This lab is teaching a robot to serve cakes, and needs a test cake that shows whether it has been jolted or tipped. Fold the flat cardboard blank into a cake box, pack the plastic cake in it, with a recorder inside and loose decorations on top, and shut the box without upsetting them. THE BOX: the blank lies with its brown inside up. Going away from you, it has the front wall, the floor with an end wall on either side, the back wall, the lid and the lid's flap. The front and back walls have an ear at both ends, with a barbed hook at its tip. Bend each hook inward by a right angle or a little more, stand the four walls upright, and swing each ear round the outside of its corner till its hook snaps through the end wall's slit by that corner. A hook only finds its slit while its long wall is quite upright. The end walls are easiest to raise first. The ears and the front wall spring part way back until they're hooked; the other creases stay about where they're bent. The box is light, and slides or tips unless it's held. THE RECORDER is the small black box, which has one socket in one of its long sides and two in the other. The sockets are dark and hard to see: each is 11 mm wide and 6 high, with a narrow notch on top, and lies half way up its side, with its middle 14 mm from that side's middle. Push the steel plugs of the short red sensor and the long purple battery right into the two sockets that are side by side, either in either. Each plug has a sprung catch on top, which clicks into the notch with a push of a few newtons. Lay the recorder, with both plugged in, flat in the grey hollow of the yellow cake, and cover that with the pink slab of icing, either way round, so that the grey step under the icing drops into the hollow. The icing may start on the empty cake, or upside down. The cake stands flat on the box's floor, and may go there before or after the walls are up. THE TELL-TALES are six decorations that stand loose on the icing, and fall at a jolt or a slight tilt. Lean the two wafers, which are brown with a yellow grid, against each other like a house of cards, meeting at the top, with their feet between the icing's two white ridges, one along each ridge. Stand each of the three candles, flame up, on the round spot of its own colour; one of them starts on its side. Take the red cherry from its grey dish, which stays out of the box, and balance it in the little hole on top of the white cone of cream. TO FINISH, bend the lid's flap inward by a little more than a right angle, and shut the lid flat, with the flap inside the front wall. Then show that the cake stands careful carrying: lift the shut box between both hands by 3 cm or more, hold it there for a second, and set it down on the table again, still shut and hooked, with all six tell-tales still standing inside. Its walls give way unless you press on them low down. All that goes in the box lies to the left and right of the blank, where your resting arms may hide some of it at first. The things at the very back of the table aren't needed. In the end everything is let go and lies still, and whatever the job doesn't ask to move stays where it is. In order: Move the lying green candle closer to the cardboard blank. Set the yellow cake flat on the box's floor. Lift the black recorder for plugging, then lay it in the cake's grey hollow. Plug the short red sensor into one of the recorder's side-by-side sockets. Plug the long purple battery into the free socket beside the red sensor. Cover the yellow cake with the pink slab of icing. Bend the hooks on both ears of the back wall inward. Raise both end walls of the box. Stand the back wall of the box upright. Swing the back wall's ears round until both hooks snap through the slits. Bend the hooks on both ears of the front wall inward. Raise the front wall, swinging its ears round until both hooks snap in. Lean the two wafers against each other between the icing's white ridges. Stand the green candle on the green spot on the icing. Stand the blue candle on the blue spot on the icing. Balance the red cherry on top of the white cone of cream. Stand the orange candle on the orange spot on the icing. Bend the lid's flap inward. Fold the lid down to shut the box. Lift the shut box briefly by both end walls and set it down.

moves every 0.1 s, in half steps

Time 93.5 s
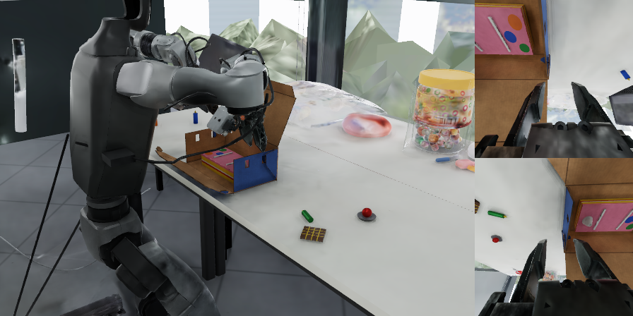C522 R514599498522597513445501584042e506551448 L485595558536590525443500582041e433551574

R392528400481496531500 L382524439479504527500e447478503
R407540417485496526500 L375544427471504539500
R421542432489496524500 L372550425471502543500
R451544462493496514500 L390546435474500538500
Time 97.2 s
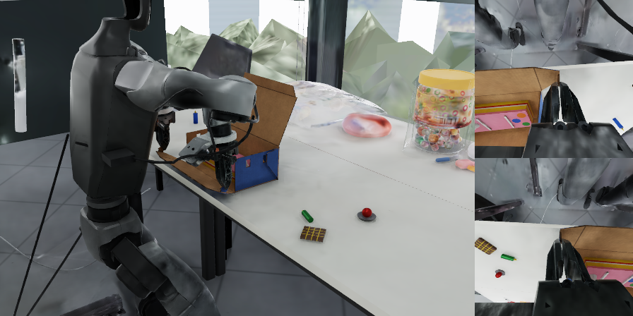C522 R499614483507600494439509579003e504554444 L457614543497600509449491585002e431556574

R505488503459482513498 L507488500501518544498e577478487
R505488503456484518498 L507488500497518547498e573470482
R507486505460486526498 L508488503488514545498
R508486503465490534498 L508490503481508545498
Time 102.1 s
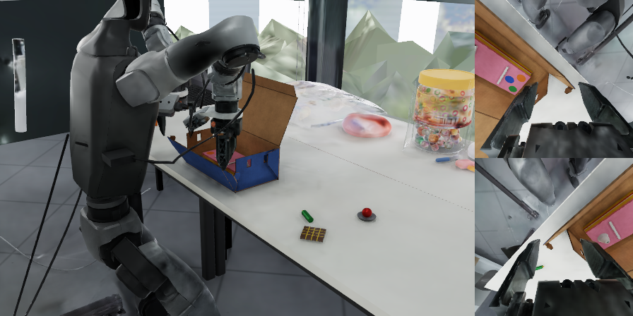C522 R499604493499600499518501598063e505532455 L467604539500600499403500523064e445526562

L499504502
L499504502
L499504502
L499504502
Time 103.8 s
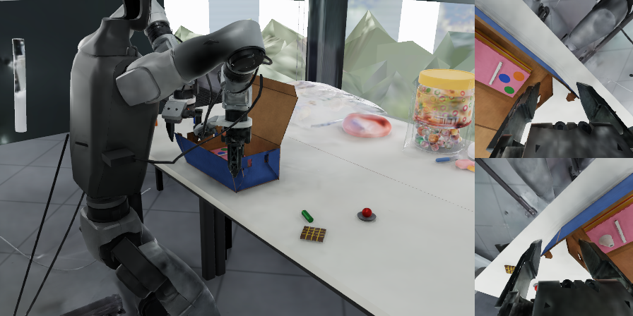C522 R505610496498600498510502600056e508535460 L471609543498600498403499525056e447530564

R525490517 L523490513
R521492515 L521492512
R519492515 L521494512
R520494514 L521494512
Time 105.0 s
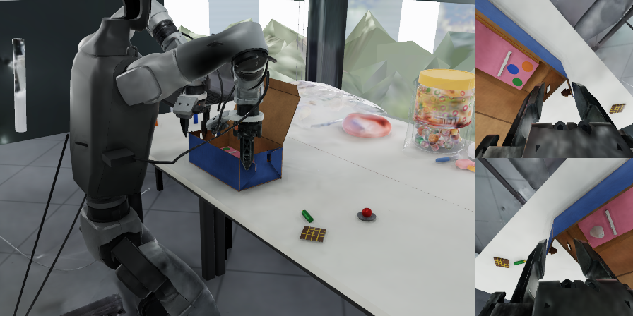C522 R510609500498600498506502600042e509536463 L477608547498600498404499529042e448531564

R507496505 L507496497
R507496505 L506496499
R505496503 L506496499
R503496502 L506498499
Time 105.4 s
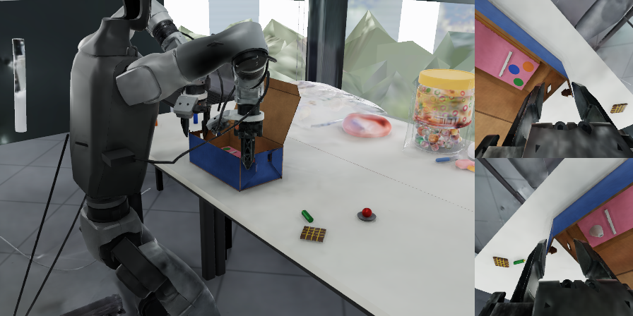C522 R511608501499600499506501600042e509536463 L477608547499600498404499529042e448531564

L503498499
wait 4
R502500504500492500493 L503498499500508500493
R503500507500482500493 L507496500500518500493
R504500508500470500488 L510496500500530500488
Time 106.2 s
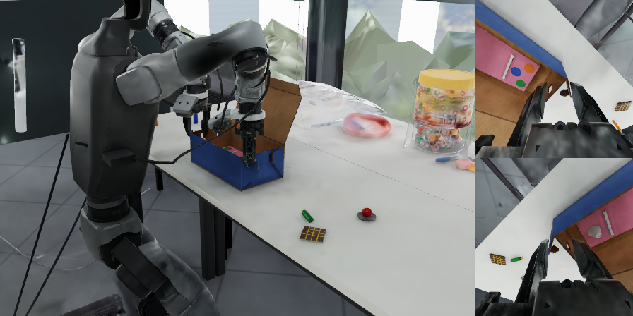C522 R512608502500600499500501600034e509536464 L478607547500600498407500536034e448531564

R502502508499462502490 L510496500503538499491
R498502506499458502489 L505500496502542501489
R498502503500458500493 L502502497500542500492
R493502503502456501493 L502502497499542502491
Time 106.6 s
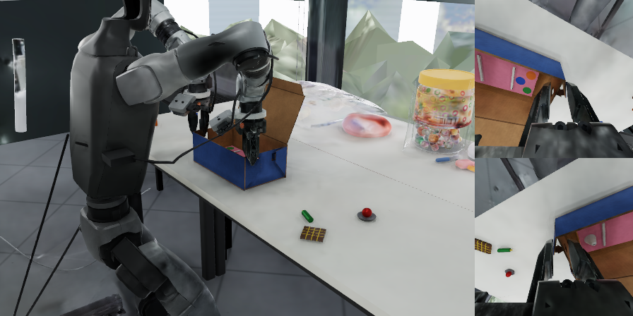C522 R512608502500600499475501597021e509536465 L479607547500600499418500558022e448531563

R493502503501456503495 L501502498500542500494
R494502501501456503493 L499502497500542500493
R496502499501456503495 L498502499498542499495
R496502499501464503500 L498502499497534501500
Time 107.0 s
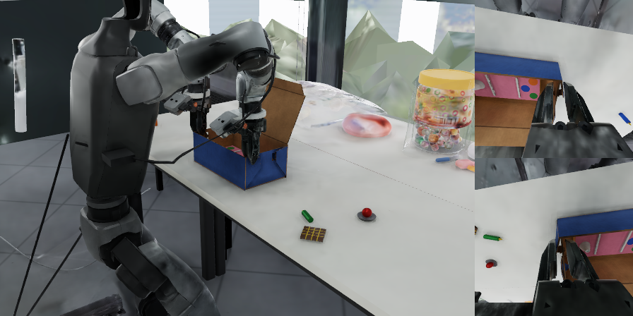C522 R512608502500600499451501587015e509536466 L479607547499600499436500576015e449531563

R497502501501472503500 L498502499497528501500
R496502502501486503485 L498502499500514500485
R496502502501494503485 L499502497500506500485
R496504499499498502495e502510497 L498502499499500502495e498508506
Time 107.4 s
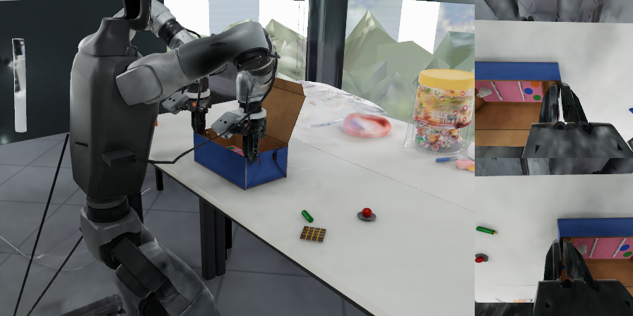C522 R512608503500600499443500582005e509536466 L480607547500600498443501582005e449532564

R497504501499500502495e503510495 Le498508506
R497502501500500500495
R496502499
R496502499
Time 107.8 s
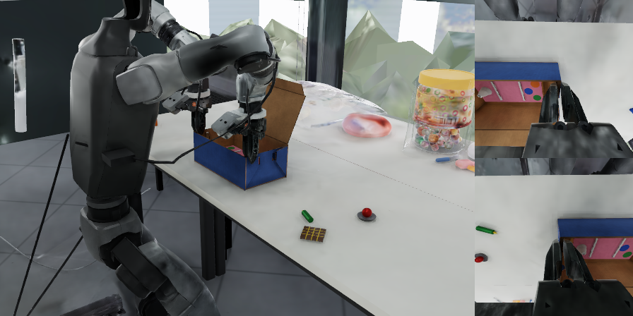C522 R512608503500600499443500582005e510537466 L480607547500600498443501582005e448532564

R496502499
R497502498
R498502499
hold
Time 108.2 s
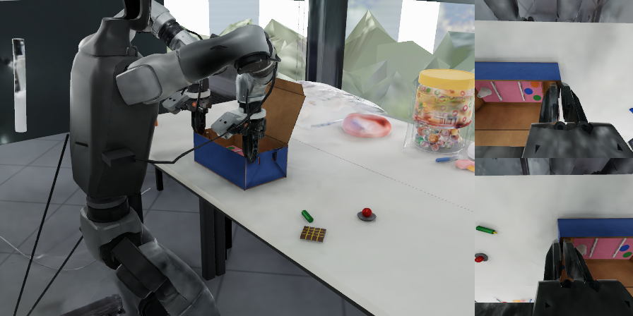C522 R512608503500600499443501582005e510537466 L480607547500600498443501582005e448533564

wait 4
R490502500 L492502502
R484502502 L483502503
R472502505 L472502505
R465502505 L468502507
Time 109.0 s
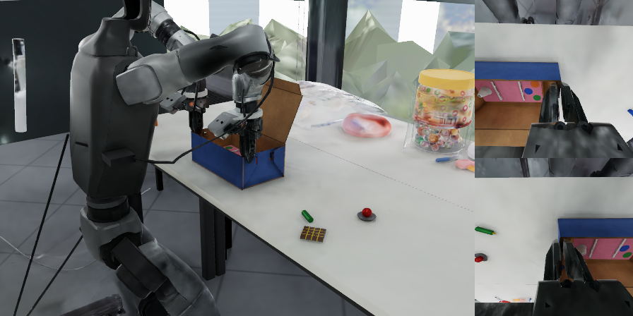C522 R510608503501600499443501582005e509537466 L477607547500600498443502582005e446532565

R471502504 L472502505
R474502502 L477502506
R477502501 L479502505502502501496
R477502501 L478502504
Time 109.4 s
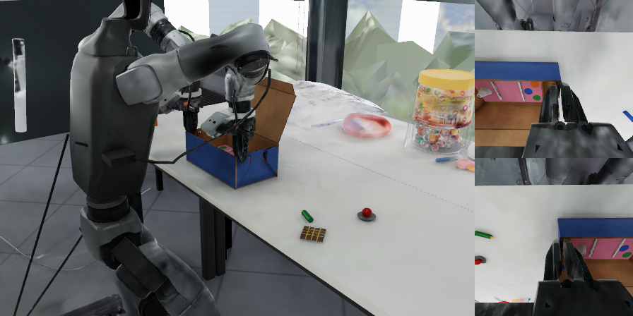C522 R507608504501600500443501582005e509537466 L474607548500600498443502582005e443532566

R477502501 L478502504
R477502501 L478502504
R477502501 L478500504
R483502500 L483500503
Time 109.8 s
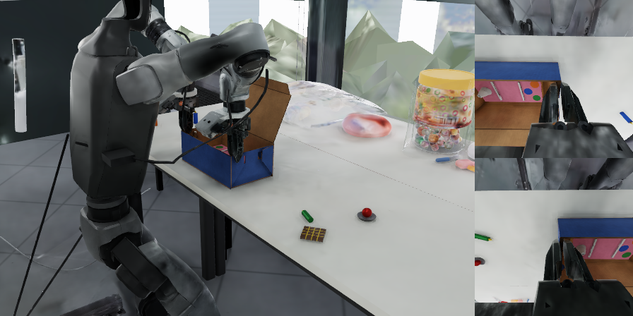C522 R504608505501600500443501582005e509536467 L471607549500600498443502582005e441532567

R488502499 L489502502
R494502498 L494502501
R494502498 L494500501
R494502498 L494500501
R494502498 L494500501
R494502498 L496500499
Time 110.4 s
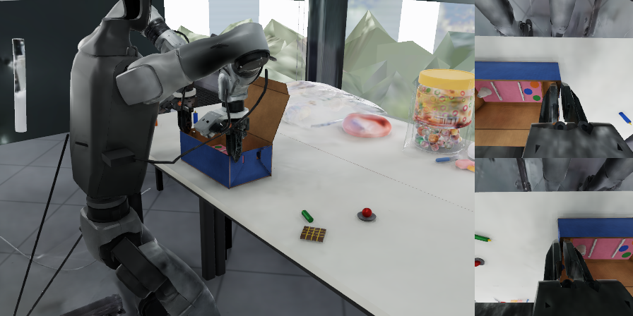C522 R503608505501600500443501582005e509536467 L471607549500600498443502582005e440532567

R495502497
R495502497
R497502498
R495502497498502503517 L498500499500500500518
R497502498498502503517 L498500499500500500518
R497500498499500502512 L502500501500500500512
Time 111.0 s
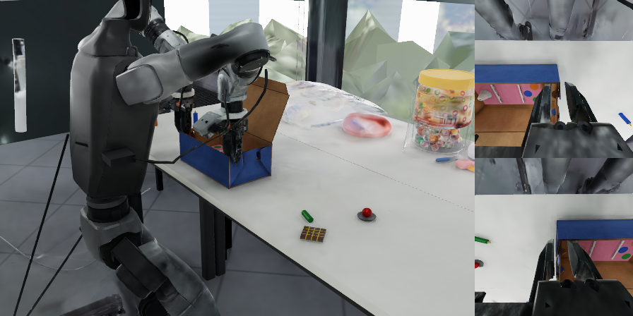C522 R502608505500600499443501582020e510537468 L469607549499600498444501583020e440532567

L503500502
L503500502
hold
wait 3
R502486501 L502486501
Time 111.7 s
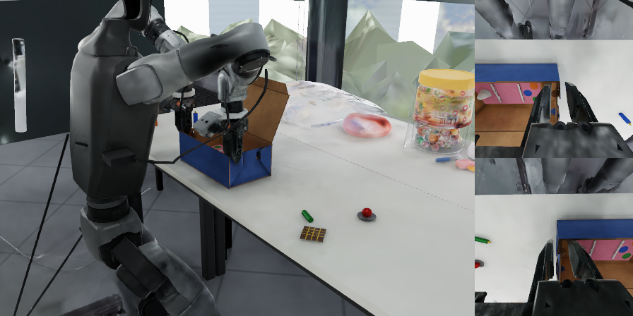C522 R502608505500600499443501582021e509536467 L470607549499600498444501583020e440531567

R502472501 L500474500
R506456487503516499540 L494456508502486501540
R514448476505530496540 L484448516503472502540
R530460453508556491530 L467458534507446505530
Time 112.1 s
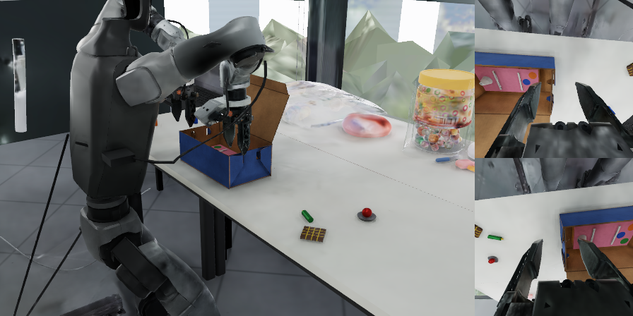C522 R505600502503600503454499589058e506534460 L469599552501600501435499576057e434529567

R538478437508574488511 L456476547510426507512
R547490423506590487500 L449488560514410507500e435520514
R551496421503596488500 L446494565516404508500e439528514
R554502418500600490500 L448496566517400507500
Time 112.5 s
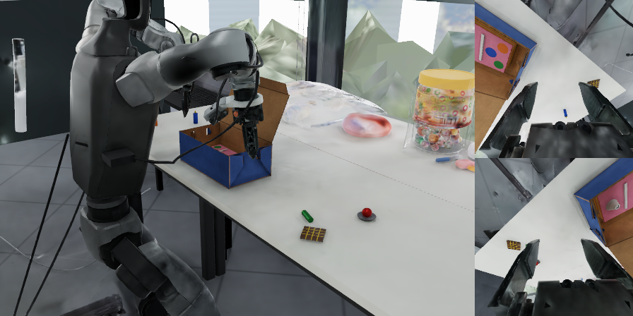C522 R514597489513599504508495600065e500536444 L461596563495599509405492530065e423531569

R555506419496602492500 L452496567518402505500
R555510419492602494500 L448504569518400505500
R555514419491604496500 L447512570517400507500
R556520417488606497500 L447518570517398507500
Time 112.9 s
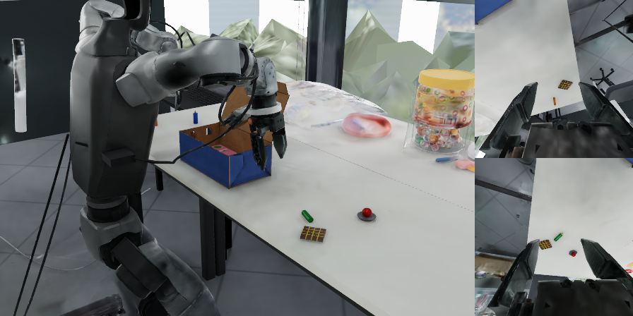C522 R523599475515599491565497576065e498538441 L452597575484598513405489470065e419533569

R556522417488606497500 L447522570518398505500e500524510
R556526417487606498500e526512522 L449526572519398504500e507526512
R558530418487608498500e531520529 L458524573521400502500
R559526431489602495500 L464524570522404500500
